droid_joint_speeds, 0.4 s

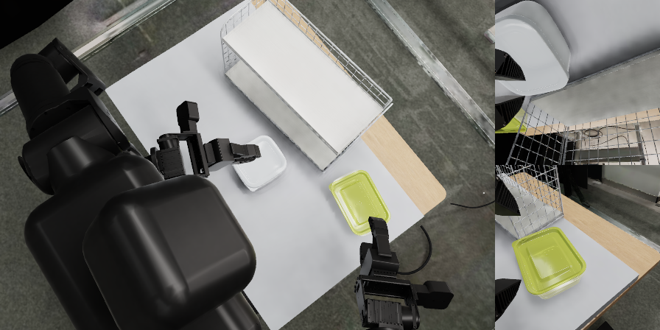R joints -41 -84 70 -137 -153 -9 -26, 383 -174 150, 48 50 -72, -48 -53 -69, 70. L joints 0 63 -77 -151 99 -62 39, 279 133 112, 70 -28 -65, 61 -24 76, 17. Camera 130 -51 1098, 12 17 -98, 81 -58 0

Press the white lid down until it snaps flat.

[0.00, 0.00, 0.00, 0.00, 0.00, 0.00, 0.00, 0.26, 0.47, 0.84, -0.07, -0.30, 0.73, -0.08, -1.88, 0.26]
